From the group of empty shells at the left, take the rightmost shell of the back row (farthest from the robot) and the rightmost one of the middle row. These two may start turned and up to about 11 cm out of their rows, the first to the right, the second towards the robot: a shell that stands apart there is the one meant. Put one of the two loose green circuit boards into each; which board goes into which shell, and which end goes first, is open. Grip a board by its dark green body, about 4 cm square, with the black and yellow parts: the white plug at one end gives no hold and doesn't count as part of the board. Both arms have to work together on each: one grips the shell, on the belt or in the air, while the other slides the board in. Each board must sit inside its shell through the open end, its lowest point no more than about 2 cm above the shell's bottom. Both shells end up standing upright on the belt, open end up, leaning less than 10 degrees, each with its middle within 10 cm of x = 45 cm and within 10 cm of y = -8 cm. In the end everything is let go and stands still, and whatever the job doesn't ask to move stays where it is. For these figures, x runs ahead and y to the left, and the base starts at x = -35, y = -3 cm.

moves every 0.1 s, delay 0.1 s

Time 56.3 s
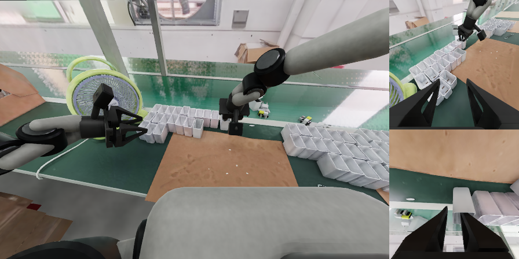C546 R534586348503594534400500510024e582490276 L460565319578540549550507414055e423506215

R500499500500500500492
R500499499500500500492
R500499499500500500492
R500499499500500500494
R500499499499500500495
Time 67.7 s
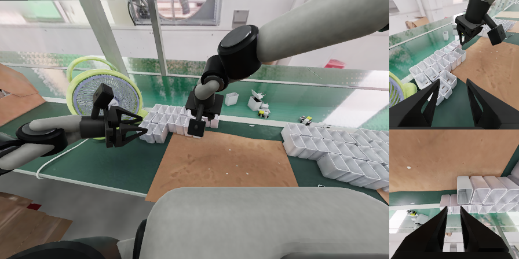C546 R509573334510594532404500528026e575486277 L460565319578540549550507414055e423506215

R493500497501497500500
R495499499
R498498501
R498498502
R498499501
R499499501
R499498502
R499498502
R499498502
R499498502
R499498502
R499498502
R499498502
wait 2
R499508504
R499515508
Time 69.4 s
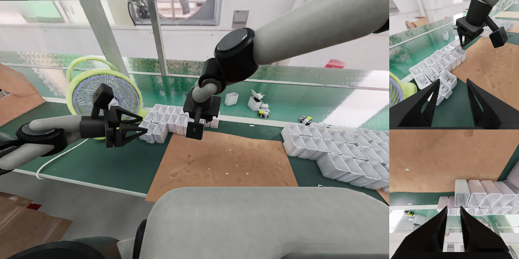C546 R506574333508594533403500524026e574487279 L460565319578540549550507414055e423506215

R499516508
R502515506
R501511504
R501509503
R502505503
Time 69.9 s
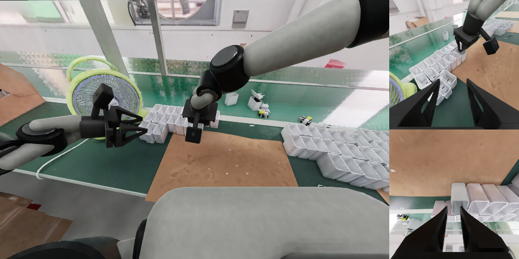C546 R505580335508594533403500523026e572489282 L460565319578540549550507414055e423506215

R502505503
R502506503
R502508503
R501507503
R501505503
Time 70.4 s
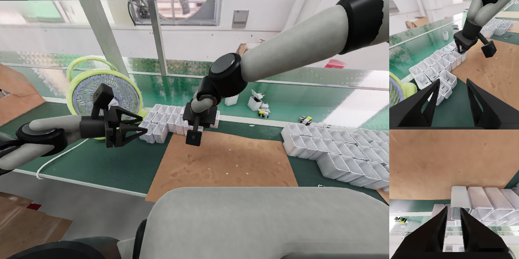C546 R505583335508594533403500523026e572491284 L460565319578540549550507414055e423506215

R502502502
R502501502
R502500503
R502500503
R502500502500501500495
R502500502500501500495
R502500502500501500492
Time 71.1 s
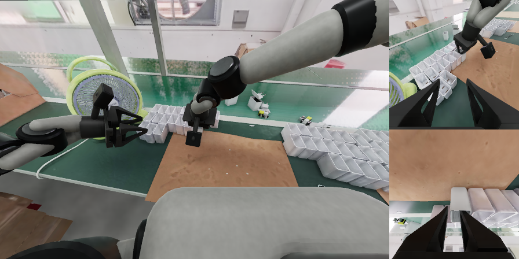C546 R505584336508594533403500523023e571491285 L460565319578540549550507414055e423506215

R502500502500501500492
R502500502500501500492
R501499501500501500494
R501499501500500500495
R501499501500500500495
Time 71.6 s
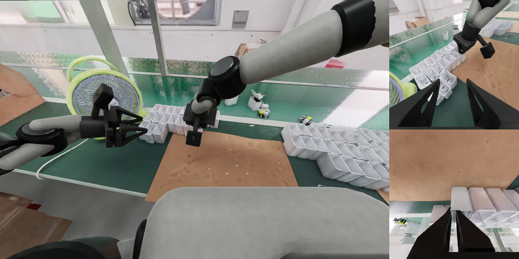C546 R505585336508594533403500523006e571491285 L460565319578540549550507414055e423506215

hold
hold
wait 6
R503496499
R506492498
R512483494
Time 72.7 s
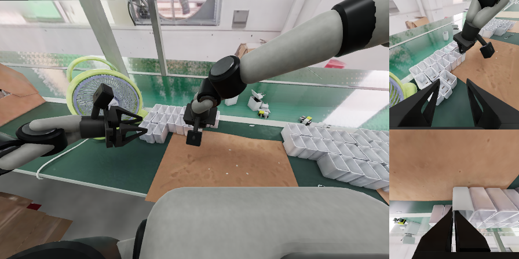C546 R506584336508594533403500523002e572491284 L460565319578540549550507414055e423506215

R516475491
R522468492501506500500
R528466494501511500500
R525472499501516500500
R520478504502519500500
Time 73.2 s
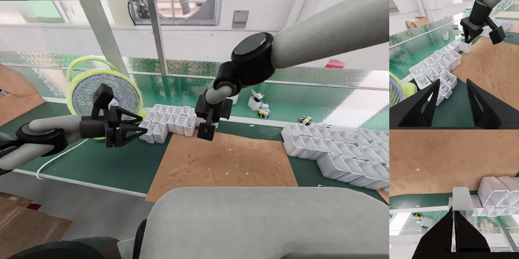C546 R517574333511594531406500533002e579486274 L460565319578540548550507414055e423506215

R510488503501512500500
R502493499501503500500
R500495499
R500495499
R499496499
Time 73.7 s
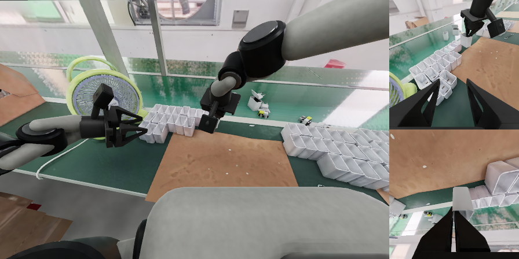C546 R521571334514594530411499545002e581485271 L460565319578540548550507414055e423506215

R499496499
R499496499
R499496499
R499496499
R499496500
R500497500
R501498499
R501498499
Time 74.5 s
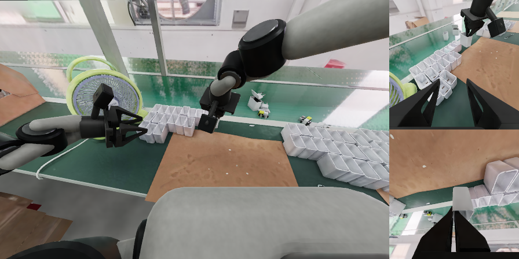C546 R520570334514594531411499545002e581485271 L460565319578540548550507414055e423506215

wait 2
R509496505499509500500
R517494510499517500500
R522494517501520500500
R522495520501520500500
R522500521499520500500
R523504523499519500500
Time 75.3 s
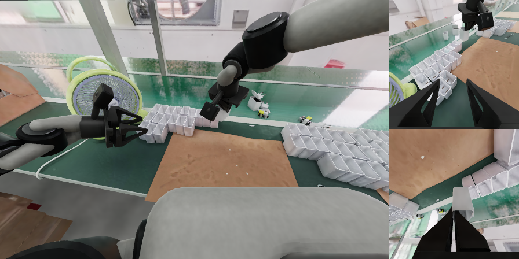C546 R529568339522594527426498567002e581485270 L460565319578540548550507414055e423506215

R521509524499519500500
R521511526499519500500
R512509516498511500500
R510510515498511500500
R513511522499515500500
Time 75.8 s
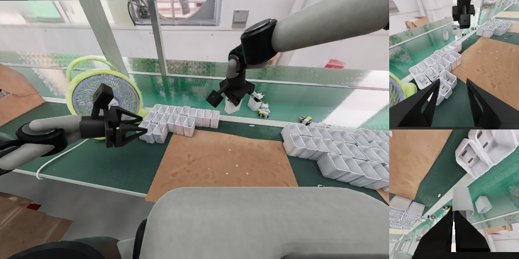C546 R540570351529594519451498587002e579488277 L460565319578540548550507414055e423506215

R512510518499511500500
R511513516498511500500
R513515522498516500500
R510512518499512500500
R508515514498510500500
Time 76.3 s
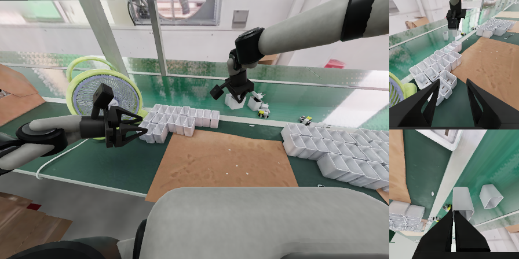C546 R548574363533594510475498597002e575494286 L460565319578540549550507414055e423506215

R507515516498511500500
R510515519499512500500
R505512508499506499500
R501510507
R502509509500500500500
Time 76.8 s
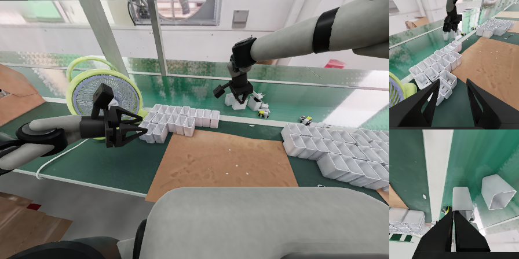C546 R553579369534594503491500600002e572500292 L460565319578540548550507414055e423506215

R504510510
R503510508499500500500
R500508507
R497506505
R498506504
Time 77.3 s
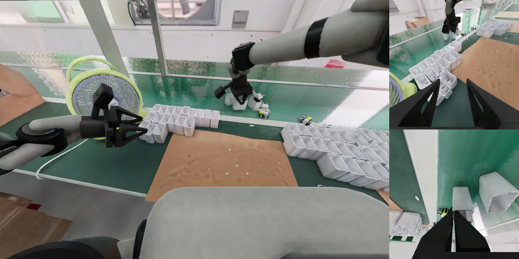C546 R555583372534594503493500600002e571503295 L460565319578540548550507414055e423506215

R499507505
R499508505
R499508504
R498505502
R497502502
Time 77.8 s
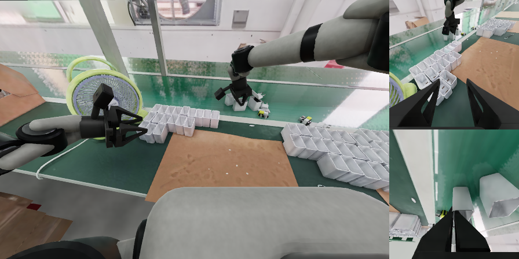C546 R555585373534594502493501600002e571505296 L460565319578540548550507414055e423506215

R497502502500499500525
R497502502500499500525
R497502501500499500517
R498502501
R498502501
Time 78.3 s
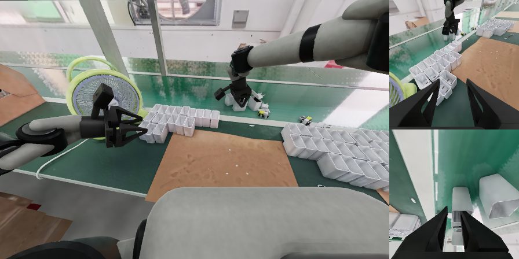C546 R555585374534594502493501600025e570505296 L460565319578540548550507414055e423506215

R498502501
R498502501
R498502501
R498501502
R499500502
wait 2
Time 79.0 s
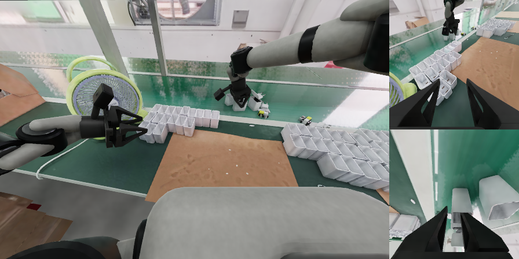C546 R555586374534594502493501600026e570505297 L460565319578540548550507414055e423506216

hold
R499495501 L513498508500501500500
R499491501 L526497515499503501500
R500489500 L531497515498504501500
R501487500 L532497517499503501500
R501483500 L531501519499502501500
R500483500 L531502517499503501500
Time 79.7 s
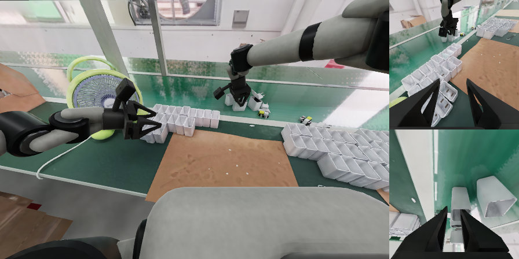C546 R554584374534594502492501600026e570504296 L471565326578542545547507412055e420505225

R506478497500503500500 L531501517499503500500
R511473494500505500500 L532502518498503500500
R513471493501505500500 L530503517498503501500
R516476490501508501536 L529504518
R521480487501512501536 L528504521499502501500
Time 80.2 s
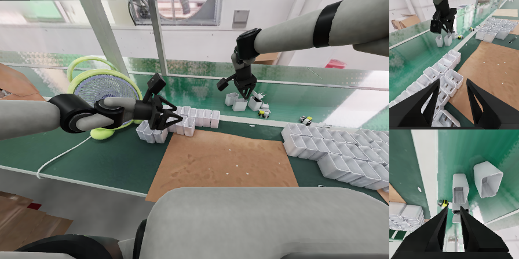C546 R557573373534594502496499600033e571499292 L487566334581543540542506410055e419504242

R524482487501513500522 L527504520
R526483486502513500500 L527504520499502500500
R530487483501514501500 L527505521498502500500
R531489484500513501500 L526504521499502501500
R534491485500514501500e508491486 L527504522499502501500e505512533
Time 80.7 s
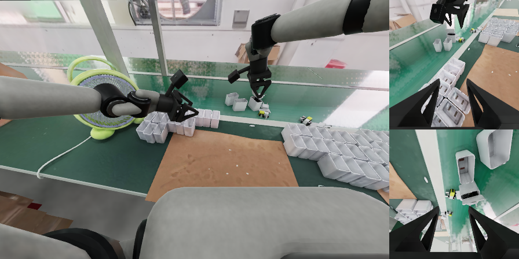C546 R566567368532595499514496599061e575495287 L499568344582544537539505408055e420505258

R534494484501514501500e508491486 L527505523499502500500e506514535
R534494486501513501500 L524507521498502500500
R537494488502513501500 L523508521498503501500
R537498487501514501500 L525507524498503501500
R537500487501513501500 L526502523
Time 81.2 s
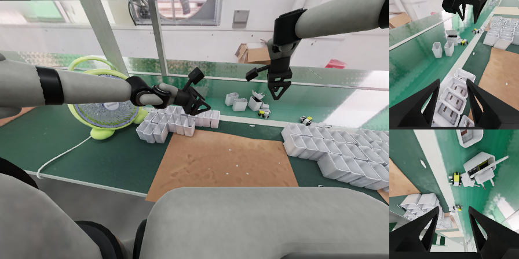C546 R581565361529595492534497594061e580493282 L512571355583546533535504407055e424511274

R537502488501513502500 L526504521499504500500
R538504487501515502500 L525506525498504500500
R537506487500514501500 L523505525499504500500
R535510488499514501500 L523505523499505500500e517519525
R534511489500514502500 L522507526498506500500
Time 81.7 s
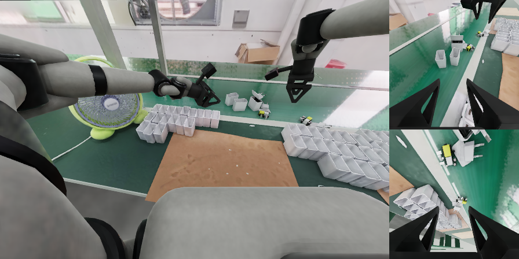C546 R599566356525596488555496584061e586494279 L524572370585545528530503405055e434517290

R532510490500513502500 L519507526498505500500
R531511490500514502500 L517509525498506500500
R527511491500514502500 L515506525499507500500
R522511492499512502500 L512505523499506500500
R514505495500508501500 L509504511499504500500
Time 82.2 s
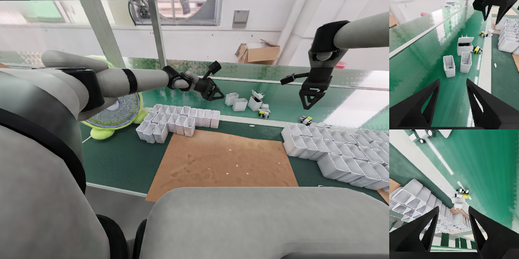C546 R614572353519597483571498570061e589498280 L531575384587546519521502402055e445526300

R510506496500506501500 L506504508
R510508496500506502500 L503504510500502500500
R513510495499506501500 L502504511
R511509495499505501500 L503502508500502499500
R508505496500504500500 L504501506
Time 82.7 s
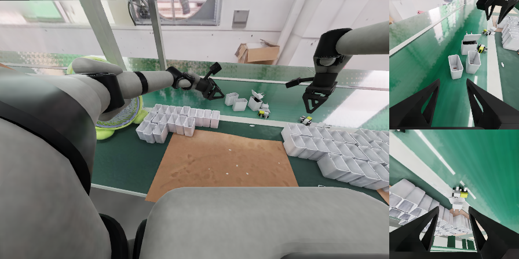C546 R619576351516597481577500564061e591501282 L533578389587546516518500402055e451530304

R507504497501504500500 L502500506
R507504497500504501500 L502500505500502500500
R508505496500504501500 L502500506
R507504496500504501500 L502500506
R504502497 L503499502
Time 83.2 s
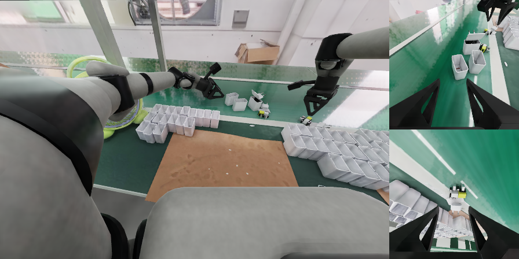C546 R621579351515597480579500561061e591503282 L533580392587546514516500401055e455532306

R504500497 L502498500
R503499498 L501498500
R503499498 L501497501
R502499497 L501497501
R502499498 L500497500
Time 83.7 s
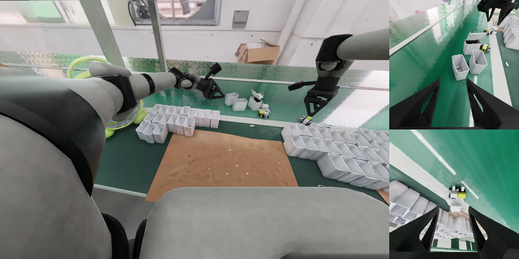C546 R622579351515597480580500560061e592503283 L534580392588546514516499401055e456532306

R502499498 L500498500
R502499498 L500498500
R502499498 L501498500
R502499498 L500498500
R502499498 L500497500
R501499498 L500497500
L500498500
L500498500
L501497500
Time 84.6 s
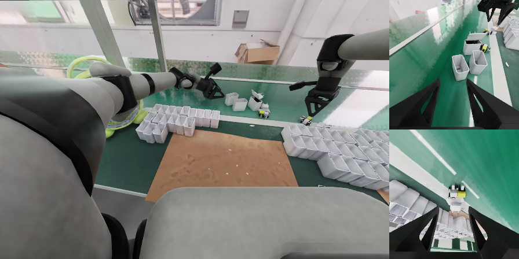C546 R622579350514597480581500559061e592504282 L534580392588546514516500401055e455532306

L501497500
L500497500
L500498500
L500498500
L500498500
L500497500
L500497500
hold
L501498500
L501498500
R504506498503501502500 L501502494501494499500
R507512497506503504500 L502507487501488499500
R509517494507504505500 L501513483499485500500
R509519494506503505500 L497514485498483501500
R504515497504501504500 L503514493499489501500
R501511499 L508516499499496501500
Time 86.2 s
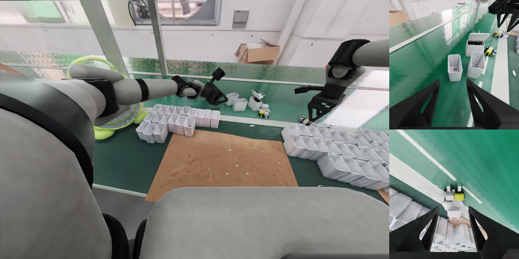C546 R626586349507599490584499554061e598505278 L537583387584544532535501406055e448532303

R497507502 L507514503
R496507503 L509509503
R496507502 L509505505
R496507502 L509504505
R497505502 L505503503
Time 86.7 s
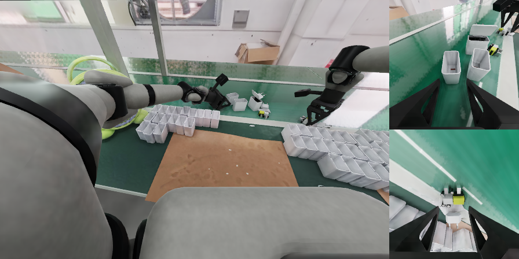C546 R627589348506599491584500554061e599507278 L541588387583545533537500407055e451535304

R497504502 L503502504
R497504502 L503502505
R497505503 L505502504
R497505502 L507502503
R497504502 L504502503
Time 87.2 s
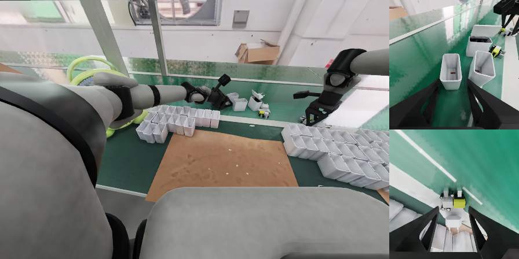C546 R627591348506599490584500554061e599508279 L544589388583545533536500407055e454536305

R497502502 L501502502
R497501503 L499501502
R497501503 L498501502
R497501502 L499501502
R497501502500499500460 L498501502500498501460
R497500502500499500460 L498501502500498501460
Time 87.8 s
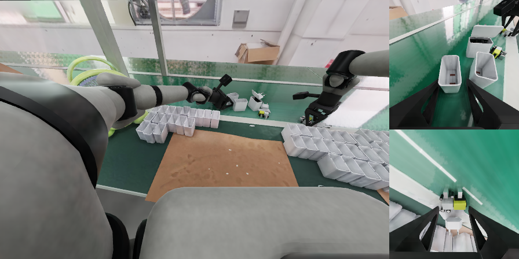C546 R627592348506599490584500554061e599508279 L545589388583545533536500407055e455537306

R497500502500499501460 L498501501499499501460
R498500502500499501460 L498501501499499501471
R497500502500499501460 L499501500499499501471
R497501502500498501460 L499501500499500501471
R497501502 L498501501
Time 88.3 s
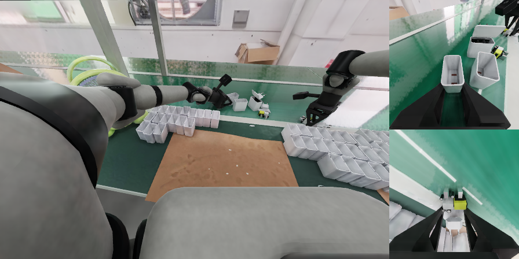C546 R627592348506599491584500554041e599508279 L545589389583545534537500407030e455537306

R497501502
R497500502 Le498503500
R497500502 Le498503500
R497501501 L500502499
R497501501 L501502498
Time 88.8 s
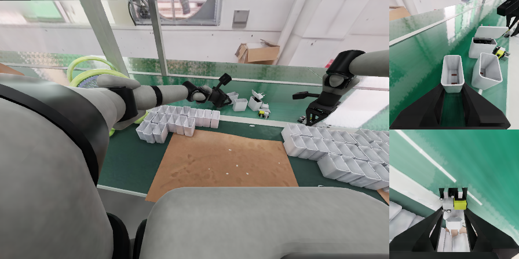C546 R626592349506599491584500554041e599508279 L545589390583545534538500408030e455537306

R498500501 L500501498
R498500501 L499501498
R498500501 L500501498
R499500501
R499500501
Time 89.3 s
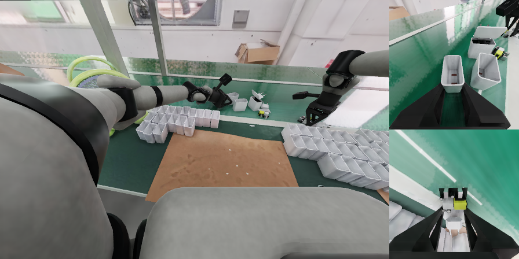C546 R626592349506599491584500554041e599508279 L545589389583545534538500407030e455538306

R498500501
R498500501
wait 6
R498481501501496498490 L501487501
R497462501502493496490 L502473501
R495456506505488492490 L501472503
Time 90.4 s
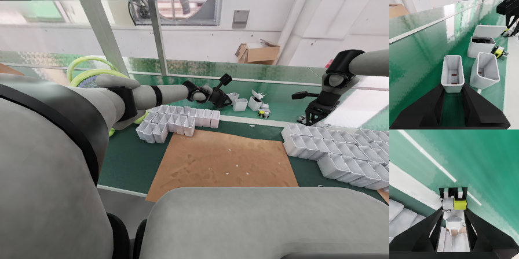C546 R625590348507599490582500558041e599507278 L545589389582547533538499407030e455537306

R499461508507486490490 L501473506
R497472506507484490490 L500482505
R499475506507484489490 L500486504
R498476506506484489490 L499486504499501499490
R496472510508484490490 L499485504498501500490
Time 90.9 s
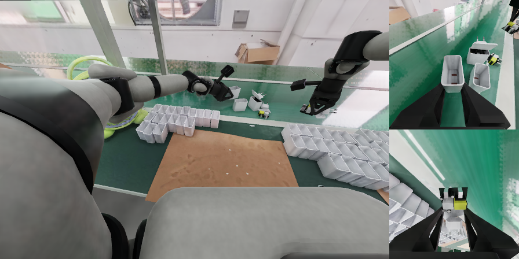C546 R622576352522597503562483577041e599499269 L545580390582547533537500407030e455532306

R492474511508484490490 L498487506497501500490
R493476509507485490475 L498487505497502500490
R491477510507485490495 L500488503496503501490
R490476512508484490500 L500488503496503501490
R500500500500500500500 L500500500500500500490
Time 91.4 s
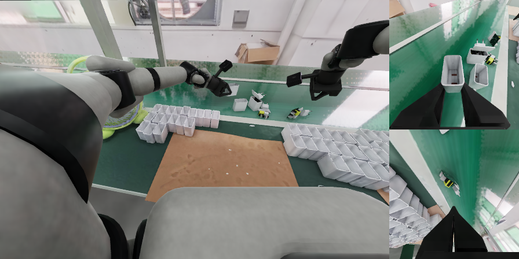C546 R617567356534592520537468587000e598494263 L542577392582551528535496406030e456529306

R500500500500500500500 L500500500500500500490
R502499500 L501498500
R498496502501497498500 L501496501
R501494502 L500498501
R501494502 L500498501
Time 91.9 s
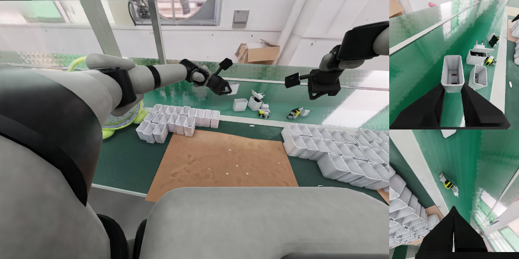C546 R616567357534591523530466589000e598494262 L542576392582551527534495406030e457528306

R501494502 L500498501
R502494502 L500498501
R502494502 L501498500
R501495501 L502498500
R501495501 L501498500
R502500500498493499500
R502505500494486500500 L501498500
